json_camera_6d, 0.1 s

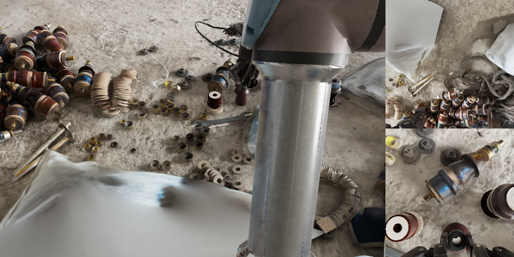R 153 -136 1089, -9 62 78, 84 -37 40, 28. L -490 -20 463, -13 34 93, -95 22 -21, 88. Camera 714, 0 -74 -68
{"right": {"position": [0.153, -0.136, 1.089], "rotation": [-0.532, -0.690, 0.492, 0.842, -0.367, 0.395], "gripper": 0.028}, "left": {"position": [-0.490, -0.020, 0.463], "rotation": [0.276, 0.916, -0.291, -0.952, 0.220, -0.213], "gripper": 0.088}}

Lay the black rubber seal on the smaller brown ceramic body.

{"right": {"position": [0.139, -0.150, 1.070], "rotation": [-0.534, -0.683, 0.498, 0.841, -0.367, 0.397], "gripper": 0.040}, "left": {"position": [-0.490, -0.020, 0.463], "rotation": [0.276, 0.916, -0.291, -0.952, 0.220, -0.213], "gripper": 0.088}}
